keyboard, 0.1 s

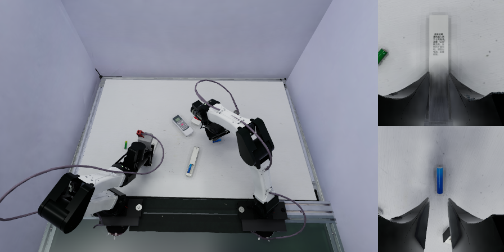R 126 911 477, 43 89 12, 26 0 -97, 25. L -197 943 401, 22 62 76, 96 0 -27, 27. Camera 962, 0 86 51, 100 0 0

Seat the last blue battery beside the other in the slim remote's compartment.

R> d2 f4 w2 L> x27
